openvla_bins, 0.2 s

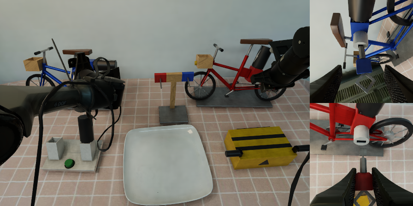R 342 -48 600, 10 35 93, 99 -10 -7, 24. L -234 -86 596, -62 -31 72, 4 90 43, 64. Camera 541, -2 -70 -72

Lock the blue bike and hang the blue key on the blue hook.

128 128 128 128 128 128 0 126 126 132 128 129 128 168
